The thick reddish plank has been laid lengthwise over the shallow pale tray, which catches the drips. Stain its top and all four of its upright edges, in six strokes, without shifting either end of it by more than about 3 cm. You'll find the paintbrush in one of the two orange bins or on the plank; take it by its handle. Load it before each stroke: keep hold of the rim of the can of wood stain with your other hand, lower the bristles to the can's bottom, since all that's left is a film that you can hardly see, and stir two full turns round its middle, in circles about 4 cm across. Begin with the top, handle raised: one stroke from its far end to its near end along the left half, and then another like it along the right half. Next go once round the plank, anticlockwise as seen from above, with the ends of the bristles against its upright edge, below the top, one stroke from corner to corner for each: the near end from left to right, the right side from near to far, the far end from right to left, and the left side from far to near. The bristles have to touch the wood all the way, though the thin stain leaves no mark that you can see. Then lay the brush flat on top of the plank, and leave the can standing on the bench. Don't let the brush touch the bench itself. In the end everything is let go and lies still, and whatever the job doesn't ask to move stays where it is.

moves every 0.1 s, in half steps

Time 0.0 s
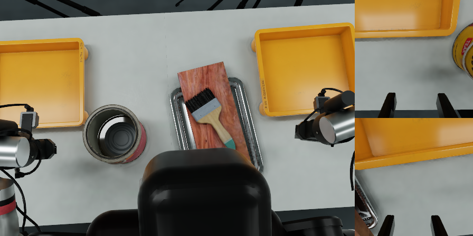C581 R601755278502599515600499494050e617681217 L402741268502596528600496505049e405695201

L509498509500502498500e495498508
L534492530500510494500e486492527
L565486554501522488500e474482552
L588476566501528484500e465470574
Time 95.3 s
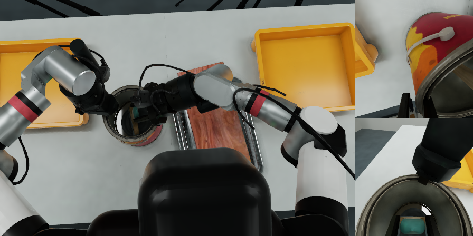C581 R469737292411541479477500597033e574682270 L447741295521598498597479489010e403666255

R514500477499500492490
R515498483501498490490
R512496495503498490490
R512496501503500490490
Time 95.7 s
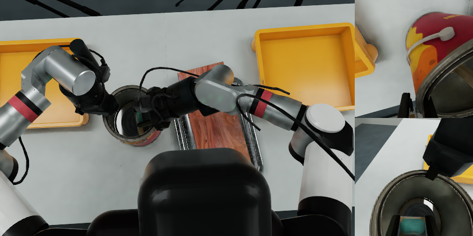C581 R472737289414547479477502597033e577679271 L447741295521598498597479489010e403666255

R509496509505500490490
R507498516507498490490
R503498522505498492490
R498500528504500494490
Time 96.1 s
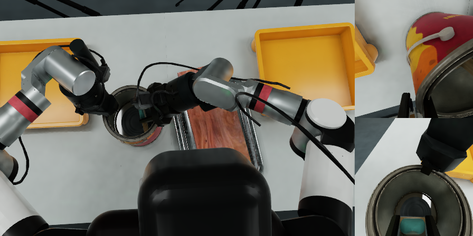C581 R473737292418553480477500597033e576676274 L447741295521598498597479489010e403666255

R492498528502500500490
R490498525502500504490
R485490509500500506490
R483484491498500506490
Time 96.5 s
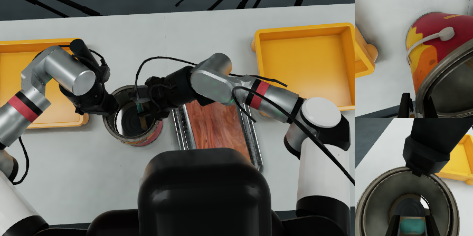C581 R471736296417551480476499597033e573676274 L447741295521598498597479489010e403666255

R479480483498500506490
R479480485498500506490
R481480485498500506490
R487486489
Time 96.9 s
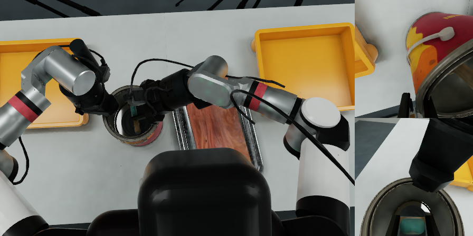C581 R468732293415548479477500597033e573677274 L447741295521598498597479489010e403666255

R494482496499500508490
R496474500497500510490
R496468500497500512490
R496468498497500512490
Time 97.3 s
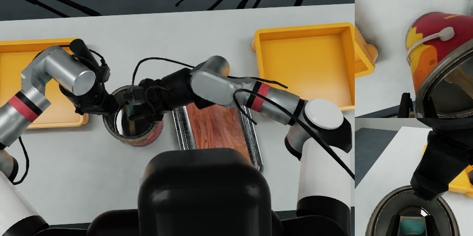C581 R467727292412542479477500597033e575677273 L447741295521598498597479489010e403666255

R498470498497500510490
R498480500497500508490
R498478500497500508490
R498474498497500510490
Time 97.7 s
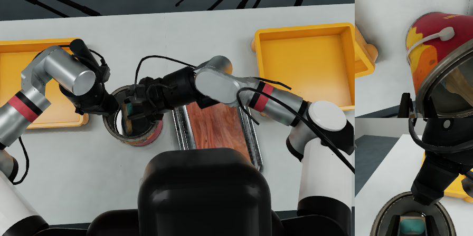C581 R466722292409536478477500597033e576678273 L447741295521598498597479489010e403666255

R496468498497500512490
R496470498497500512490
R496470500497500510490
R498478500498500506490
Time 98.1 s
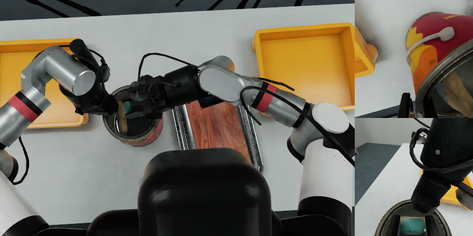C581 R465716292407529478477500597033e577679271 L447741295521598498597479489010e403666255

R500478500497500516490
R502476498494500526490
R504478500490500527490
R502474500490500529490
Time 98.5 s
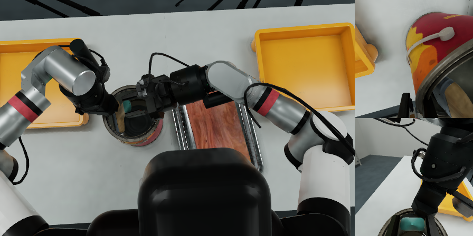C581 R466711292404512476476499597033e577684268 L447741295521598498597479489010e403666255

R502472500492502530490
R502474500492502530490
R500472500495500510490
R496468502498500494490
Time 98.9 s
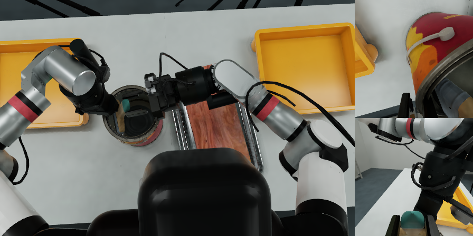C581 R466707292403500477477501597033e577688264 L447741295521598498597479489010e403666255

R496462500507500486490
R496466498507500486490
R498474498505498490490
R498476498505498490490
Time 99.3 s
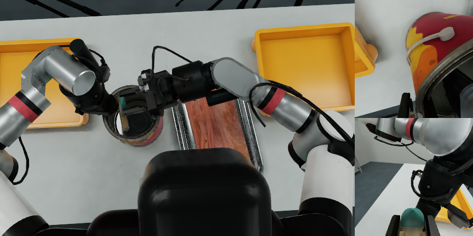C581 R466701292403509477477500597033e580681269 L447741295521598498597479489010e403666255

R498474500505500486490
R498468500505498486490
R498470498505498486490
R498478498505500488490
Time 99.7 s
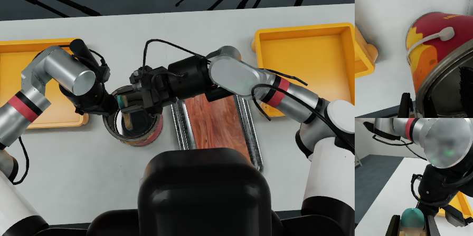C581 R466696292405519477477501597033e581673274 L447741295521598498597479489010e403666255

R498478498505500488490
R498474500505498486490
R498468500507498486490
R498468500507498486490
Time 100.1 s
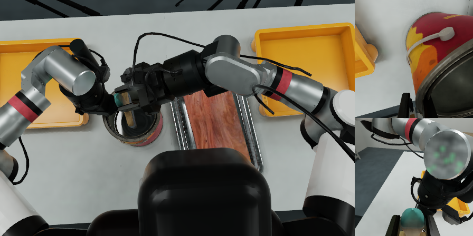C581 R466691292407529478477500597033e581666277 L447741295521598498597479489010e403666255

R498478498505498490490
R498488498
hold
hold
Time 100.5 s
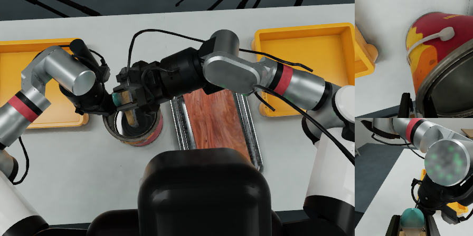C581 R465688292408532478476500597033e581662278 L447741295521598498597479489010e403666255

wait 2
R511498489502494498490e508496499
R539494454510480501490e531490492
R574486415516462503490e557484482
R600484386518450505490e572480475
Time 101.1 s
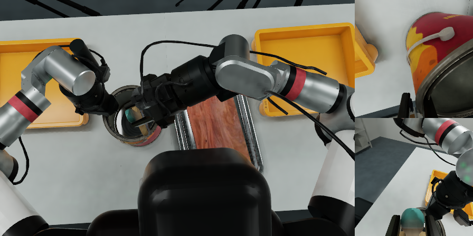C581 R476687279414534462457491590033e588659276 L447741295521598498597479489010e403666255

R606480379518446507490e572476471
R593484392514454507490e560476472
R561488430508470507490e539484481
R526496472504488502490e517494491
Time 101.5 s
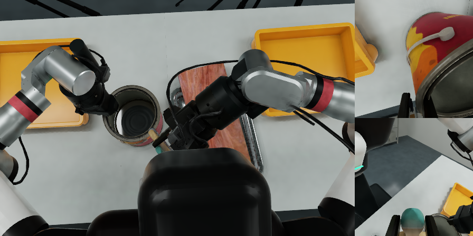C581 R492684261426535442434481573033e598655272 L447741295521598498597479489010e403666255

R506498494
hold
hold
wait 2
R507516490500496500490e502504498
